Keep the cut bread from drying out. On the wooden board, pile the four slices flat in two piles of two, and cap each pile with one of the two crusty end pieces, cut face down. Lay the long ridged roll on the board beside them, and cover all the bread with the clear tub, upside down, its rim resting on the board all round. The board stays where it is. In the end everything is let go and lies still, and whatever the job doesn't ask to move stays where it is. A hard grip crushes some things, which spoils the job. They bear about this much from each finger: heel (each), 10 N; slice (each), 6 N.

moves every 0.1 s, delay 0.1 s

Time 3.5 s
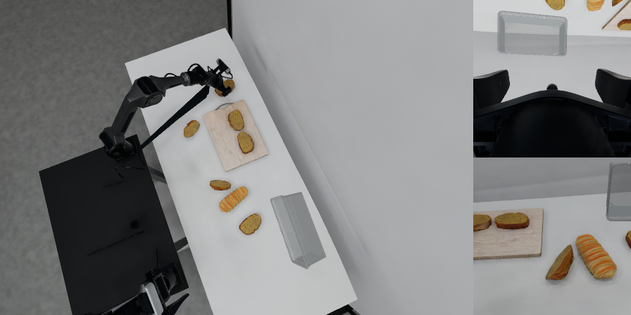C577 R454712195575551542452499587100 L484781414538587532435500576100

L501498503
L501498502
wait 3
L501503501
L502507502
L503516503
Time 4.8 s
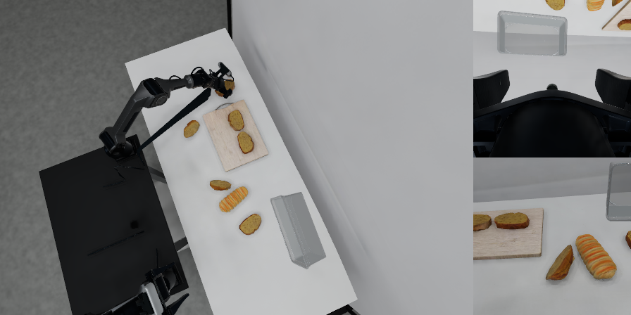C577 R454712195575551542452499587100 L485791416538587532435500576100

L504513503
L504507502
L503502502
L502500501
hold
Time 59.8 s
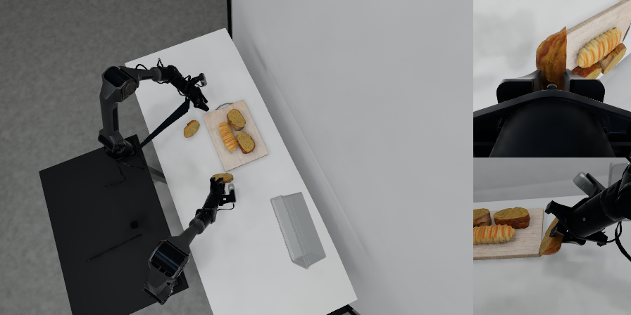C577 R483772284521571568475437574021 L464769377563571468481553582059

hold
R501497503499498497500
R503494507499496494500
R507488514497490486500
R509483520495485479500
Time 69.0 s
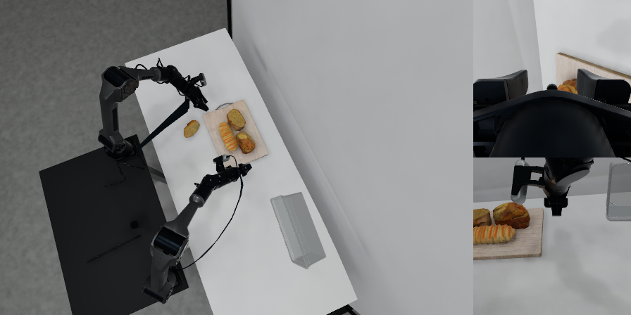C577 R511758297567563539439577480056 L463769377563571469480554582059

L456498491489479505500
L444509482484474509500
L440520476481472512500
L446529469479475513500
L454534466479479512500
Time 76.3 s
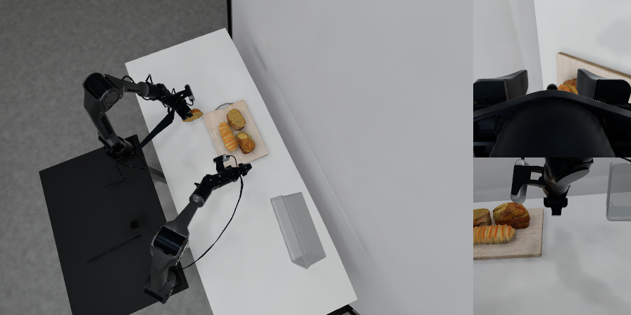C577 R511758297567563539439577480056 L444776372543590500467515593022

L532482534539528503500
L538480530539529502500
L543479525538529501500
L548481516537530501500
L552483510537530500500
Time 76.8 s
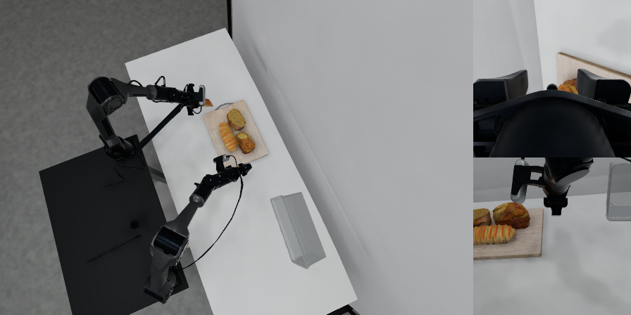C577 R511758297567563539439577480056 L459768383547583528508464593022

L556485500536531499500
L559486493535532497500
L561488482533532496500
L561490474531532495500
L555495468527529494500
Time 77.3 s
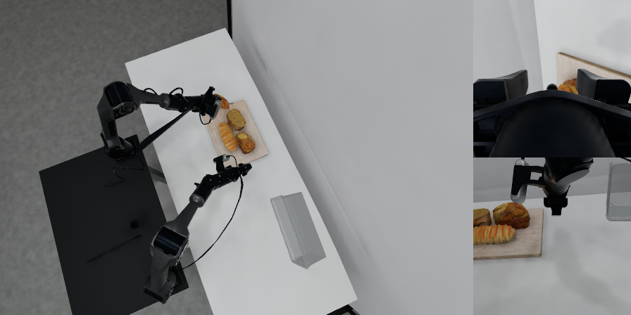C577 R511758297567563539439577480056 L482762380566565538541427554022

L549499465523527494500
L537506471517521494500
L527511477513515495500
L516517488508508496500
L509521495505504498500
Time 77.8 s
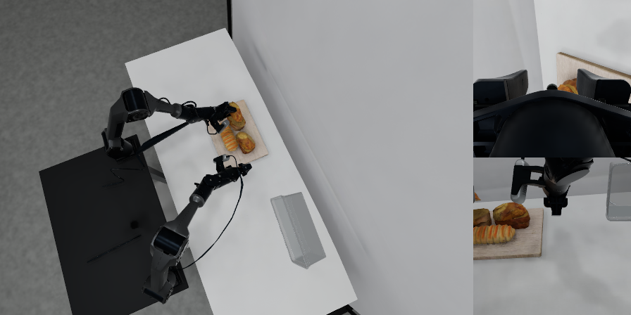C577 R511758297567563539439577480056 L498765368580552529548414519022

L505520499502502498500
L503518501
L502512501
L502508502
L502503503
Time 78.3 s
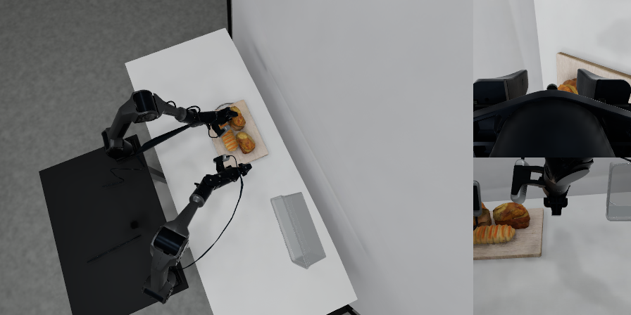C577 R511758297567563539439577480056 L499773366581551528548414515022

L502501503
L501500503
L501500503
L501500503
L500500503
L500500503
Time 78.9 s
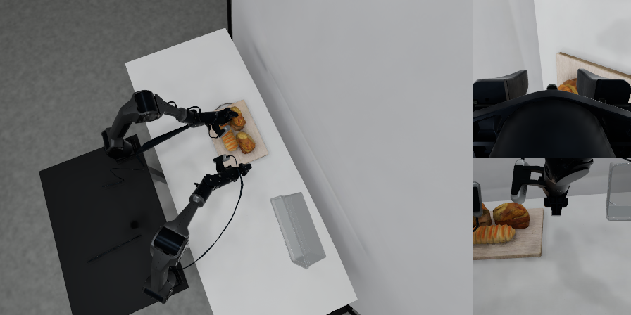C577 R511758297567563539439577480056 L500773366582550528548413515022

L500500503
L499500502
hold
hold
hold
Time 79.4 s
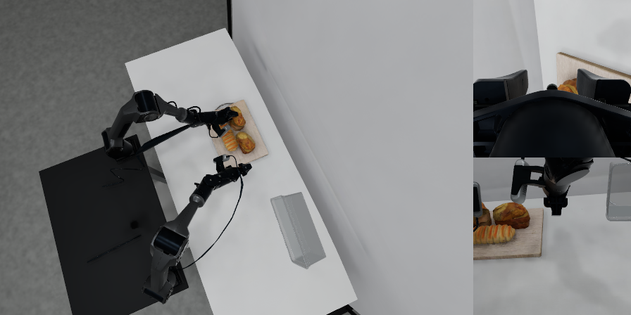C577 R511758297567563539439577480056 L500773367582549528547413515022

hold
hold
R498504494502502504500 L500500500500500500535
R497508489503504507500 L500500500500500500535
R493518477507509515500 L500500500500500500521
R489523468510512522500
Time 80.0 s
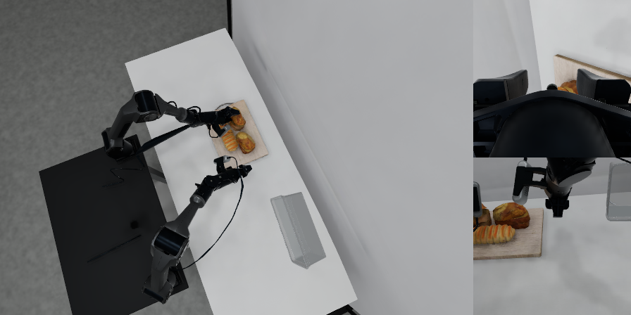C577 R511761295565565538436575482056 L500773367582549529547413515055

R485525462515518529500
R482525459519522532500
R482521462522526533495 L498501500
R483517466523527532495 L497501499
R486510472525528529500 L492501497
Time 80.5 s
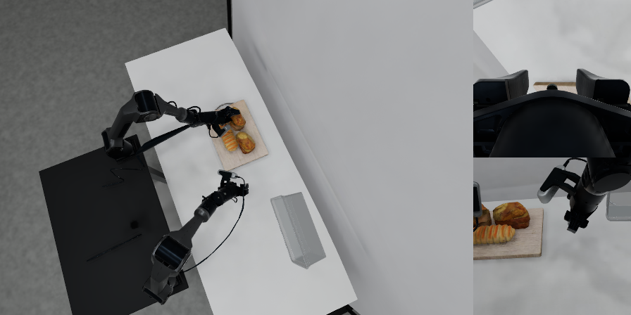C577 R506771278548580535412544517053 L500773367582549529546413515056

R488506477525530527500 L487502494
R493501481526531525500 L481502492
R497498483527531524500 L478499491
R503494485529532522500 L477492490
R508491487529533520500 L477486490
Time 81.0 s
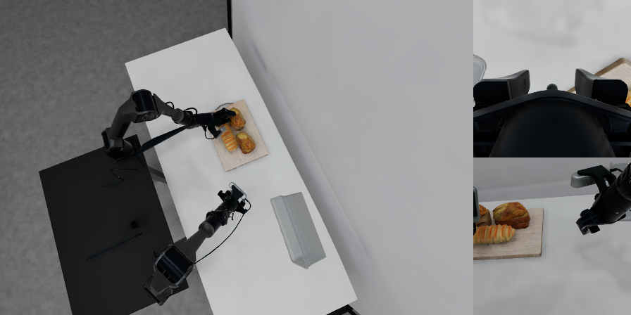C577 R503775268535583544423499563052 L494773365582549529547413516056

R515487488529533517500 L478472490500499500500
R520484488530534516500 L478461490499499500500
R526481486530534513500 L479456491493495499500
R530479484531534512500 L478458490487492499500
R535476481531534509500 L480471491477486497500
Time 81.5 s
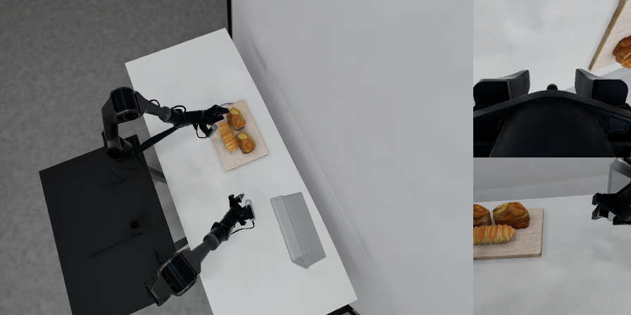C577 R511772262542573555466457583052 L487758363583547530543412519056

R539475478532535508500 L482482492470482496500
R543473473532535505500 L487496493465478496500
R545472468532535503500 L490505492462477497500
R547472462532534501500 L493512491461476497500
R547473457531534500500 L498512491461475496500
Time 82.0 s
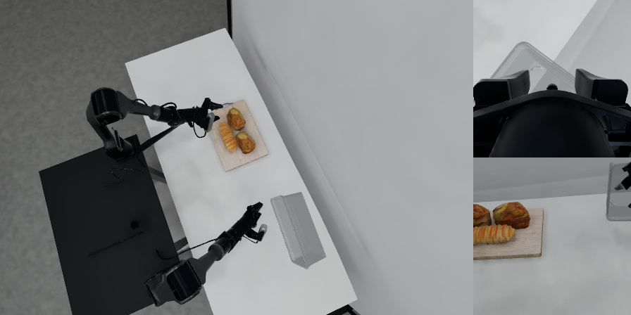C577 R528762252564553555510423563052 L481751362578554532525426562056

R545474453530532498500 L501511489461475495495
R543475452529531496500 L502513487461475496495
R537476456524526494500 L502515486464477497495
R531478461520522493500 L502516486468480498495
R522482472514515494500 L502514487476485500495
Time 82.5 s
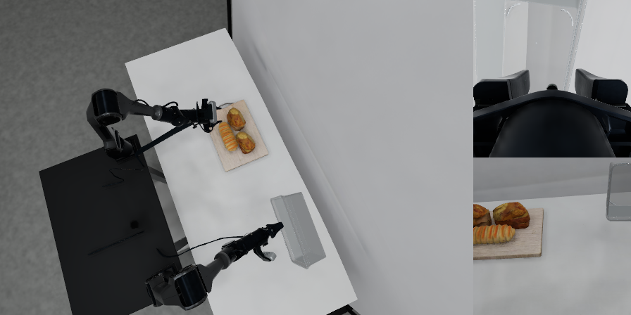C577 R546753234586534538528406522052 L482754359572563530492465593050

R514487481510510495500 L501511488482490501495
R507492491505505496500 L501508490489495501495
R503494496503502497500 L500506492494498501495
R502496498 L500505493497500502495
R502496499 L500505493498502502495
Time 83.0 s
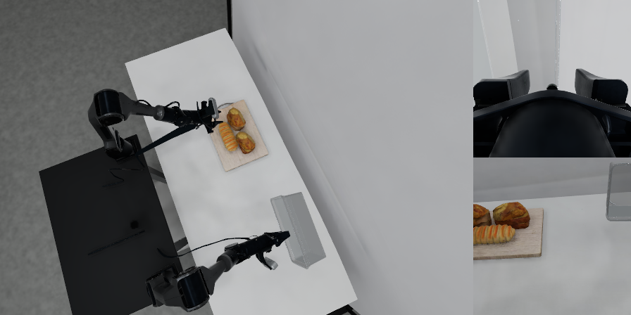C577 R550750228591528531526404509052 L482757358569567527478483596041

R501496499 L501505493499502502495
R501496500 L500505494499502502495
R501496500 L500504495499502502495
R501498500 L500502497499501501495
L500501498500501501495
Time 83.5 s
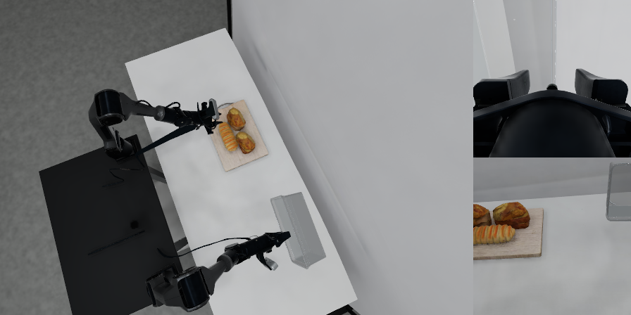C577 R551749228592526531525403508052 L482758356568569526479484597032

L501500499500500500495
L500500500500500500495
L500500500500500500495
L500500501500500500495
L500500501500500500495
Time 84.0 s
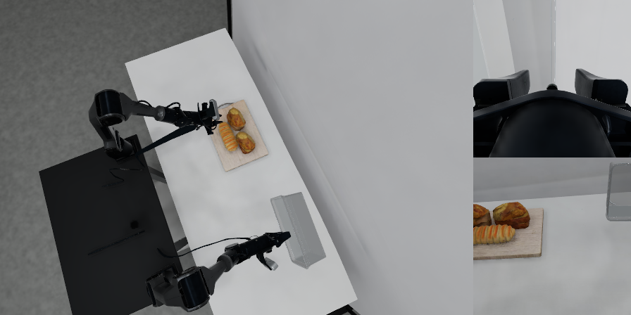C577 R551749227592526530525403508052 L482758356568569525480484597023

L500500501500500500495
L500500501500500500495
L500500501500500500495
L500500501500500500495
L499500501500499500495
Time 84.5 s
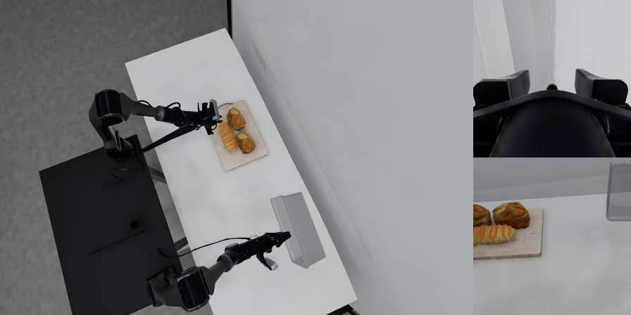C577 R551749228592526530524403508052 L482758356568569525481484597014

L499500501500499500495
L499500501500500500495
L500500500500500500495
hold
hold
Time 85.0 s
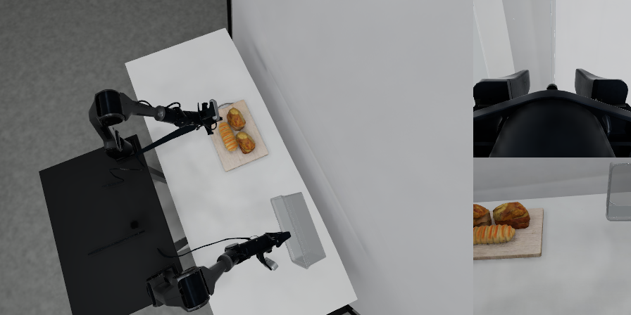C577 R551749227592526530524403508052 L482758356568569525480484597000

hold
R503501501
R507501502
R514503505
R520506507
R524509509
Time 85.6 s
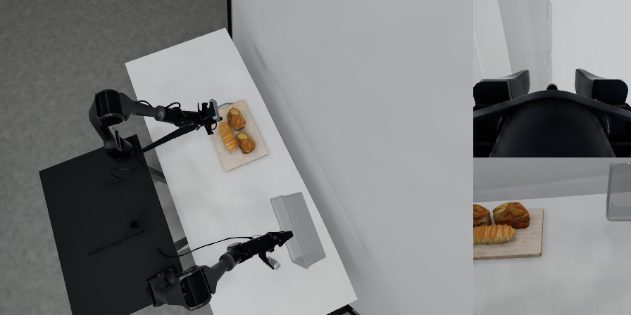C577 R554749229592524530523403507052 L482758356568569525480485597000

R527510509
R524510508
R520509506
R513507505
R508506504
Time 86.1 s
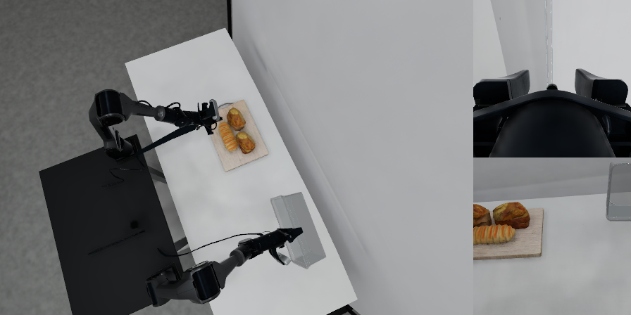C577 R564752232592524530523403507052 L482758356568569525480485597000

R503504502
R500503501
R499502501
R499502501
R499502501
R499502501
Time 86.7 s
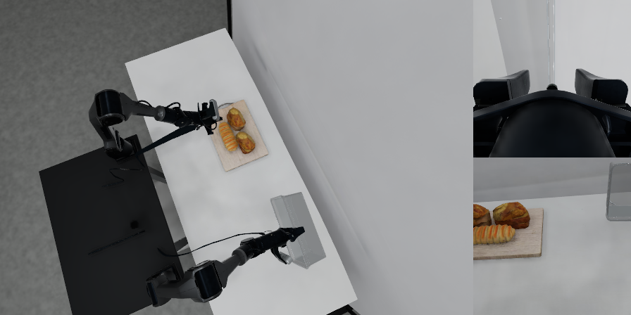C577 R566753232592525530524403507052 L482758356568569525480485597000

hold
hold
R500500501499500500495
R500500501500500500495
R500499501500500500490
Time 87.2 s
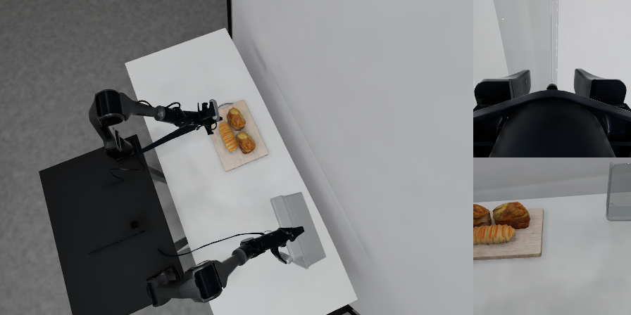C577 R566754232592526530525403508049 L482758356568569525480485597000

R500499501500500500490
R500499501500500500490
R500499501500500499490
R500499500500500499490
R500499500500500499490
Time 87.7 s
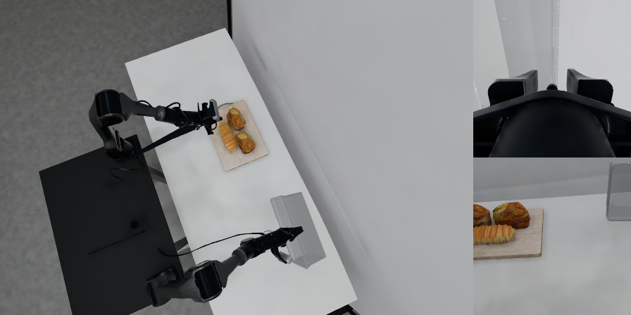C577 R566754232592526530525404508031 L482758356568569525480485597000

R500499500500501499490
R500499500500500499490
R501499499501501500490
R500500499501501500492
R500500499501501500493
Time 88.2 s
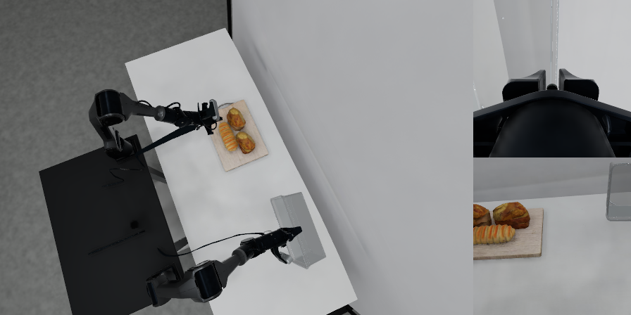C577 R566753232592526530524403509012 L482758356568569525480485597000

R500500499501500500495
R500501500500500500495
R500501500500500500495
R500500500500500500495
R500498500500500500505
R500496500
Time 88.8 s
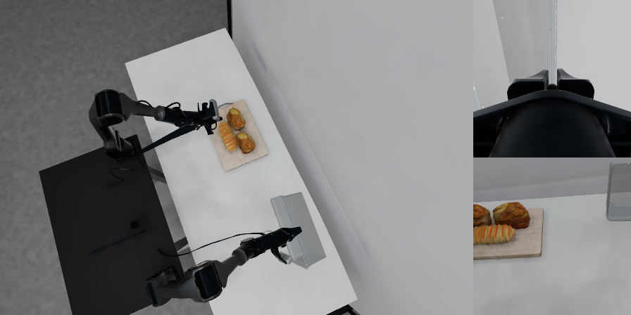C577 R566753232592526530524403508008 L482758356568569525480485597000

R498494502
R495491503
R489489509
R483487514500501500500
R474487521
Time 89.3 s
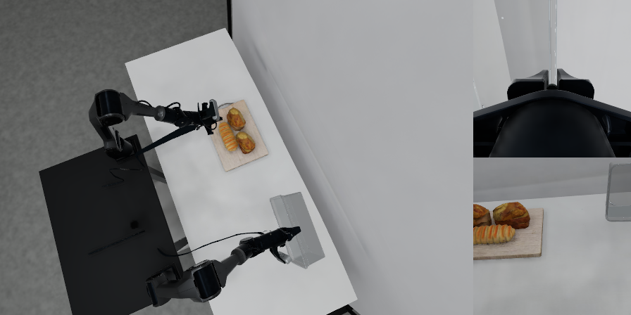C577 R564753233592527529526404508008 L482758356568569525480485597000

R469488524501502499500
R465488526501503498500
R463488527501504497500
R463489526500504497500
R464488524501504497500
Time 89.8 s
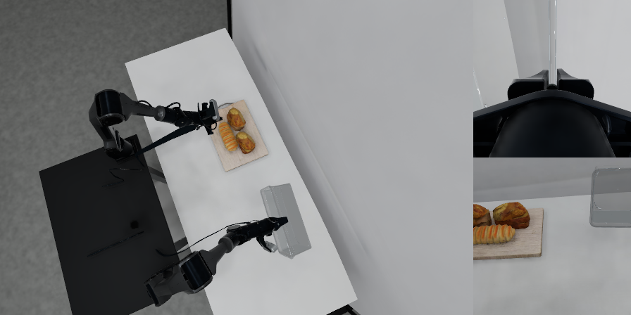C577 R551753243592529526527404508007 L482758356568569525480485597000

R468488520501503497500
R471489518501503498500
R479491513500503497500
R483493511500502497500
R490496506500501497500
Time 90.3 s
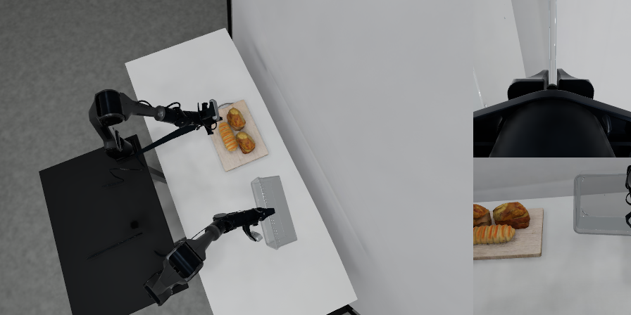C577 R538753251593528522528404507007 L482758356568569525480485597000

R494499503500501497500
R498500501
R499501500
hold
hold
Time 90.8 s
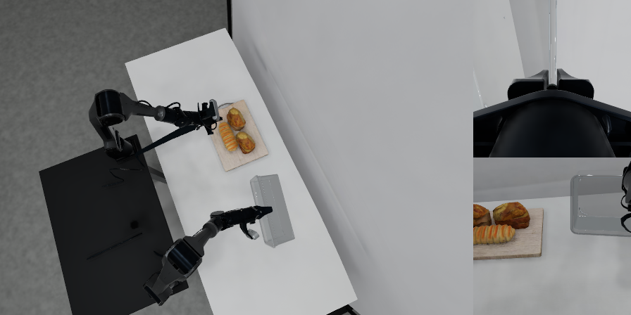C577 R537753252594526521525403506007 L482758356568569525480485597000

hold
hold
hold
hold
hold
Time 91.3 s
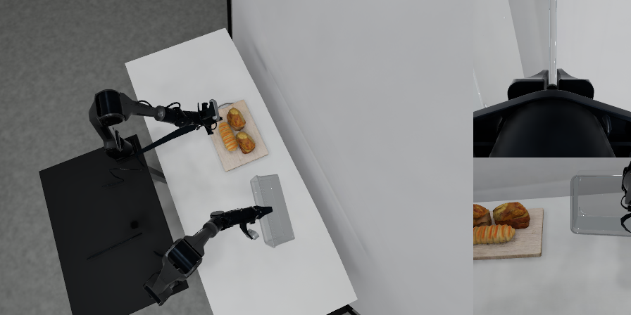C577 R537753252594525521525403506007 L482758356568569525480485597000

R499501500500500500540 L500501496497498499500
R499501500500500500540 L501501492493496499500
R499501500500499501531 L502504481484490498500
R499501500500499501512 L503506471477486497500
R497501500 L505508462469480497500
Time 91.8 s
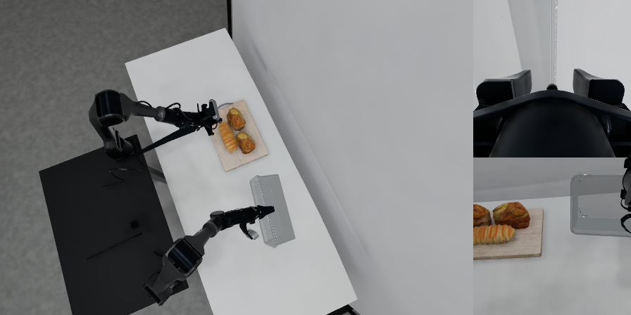C577 R537753252595525521524403506048 L482759353567570523474494596000

R494500500 L506510458464476497500
R487497499 L506513456461473499500
R481493499 L506514457460472500500
R474486496 L506515457460472502500
R471481492504502499500 L507516457460472504500
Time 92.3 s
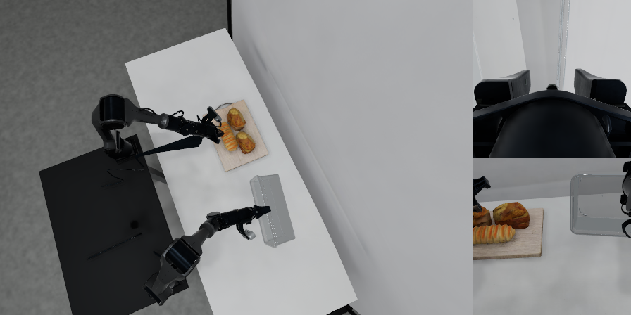C577 R532754252594527522525404509050 L484763338563577510443537574000

R479470487507504498500 L507516457461473506500
R488461485509505496500 L507516456461473508500
R506447482512507495500 L508515456461474510500
R519438480515508494500 L510515457462474511500
R534434478515508494500 L513513458463475512500
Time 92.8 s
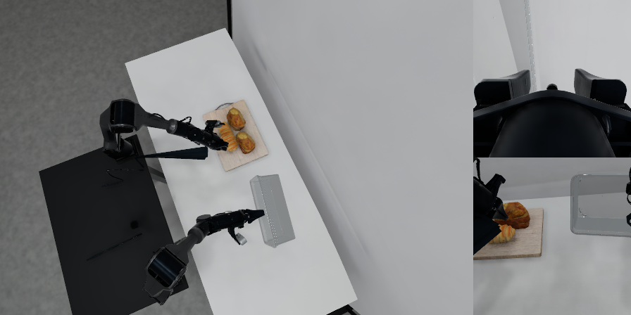C577 R526740248596521521521402500050 L488770322556583491419556518000

R543434477515508495500 L515511459462474512500
R553443479511506499500 L519508461462473513500
R560451481508503502500 L523506463462473513500
R567470484503499507495 L528504466461474513500
R571485485500496511495 L532502467461475513500
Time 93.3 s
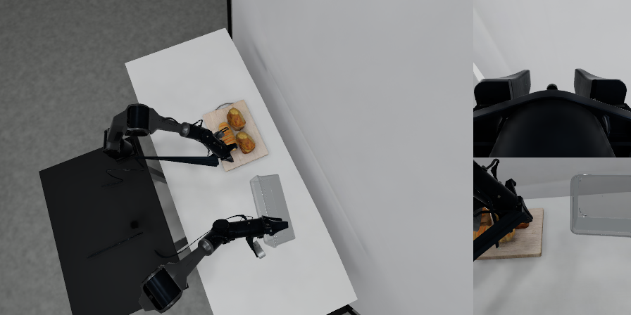C577 R546718239598515514517403482049 L496774308550581469416537460000

R571509487495491515490 L538498472461475513500
R569527488492487519490 L542495478460475513500
R561542486491483521490 L547490485460477511500
R554548485491481521490 L550488490460478509500
R543553481492479521490 L546486496465482507500
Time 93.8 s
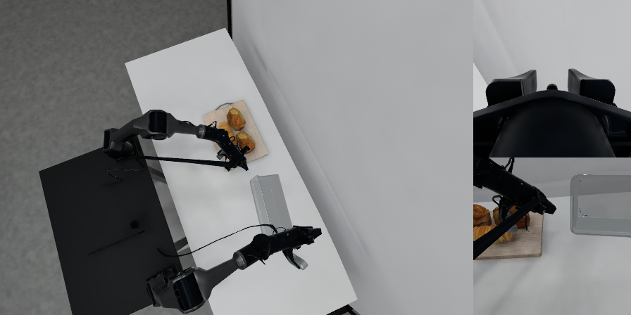C577 R575725233590537524540409492033 L514774299554566448434494425000

R535555478491477520490 L541485498469486505500
R521556473491475519490 L528487499477491503500
R510557470493474519490 L518490499483495502500
R491557466494473520490 L508493498490498502500
R477555465496474522492 L502495498494500501500
